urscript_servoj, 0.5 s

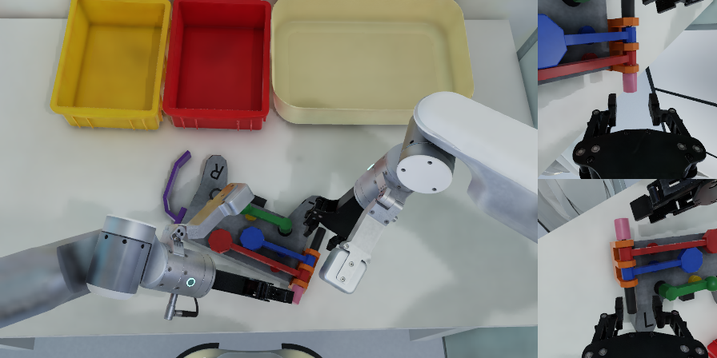R joints 96 45 -107 -95 13 -22 64, 376 -100 93, -15 36 -92, 42 87 27, 34. L joints -64 49 85 -117 -138 34 29, 289 -28 82, -3 -73 -69, -27 -65 71, 36. Camera 162 5 857, 37 -3 -93, 2 -100 3
servoj([1.6668, 0.7814, -1.8756, -1.6646, 0.2329, -0.3856, 1.1092]) # right
rq_move(130) # right
servoj([-1.1130, 0.8519, 1.4881, -2.0435, -2.4086, 0.5979, 0.5102]) # left
rq_move(124) # left

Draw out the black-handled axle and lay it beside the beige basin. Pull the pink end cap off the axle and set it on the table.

servoj([1.6713, 0.7886, -1.8825, -1.6532, 0.2041, -0.4398, 1.1203]) # right
rq_move(147) # right
servoj([-1.1116, 0.8462, 1.4900, -2.0358, -2.4082, 0.5984, 0.5089]) # left
rq_move(125) # left
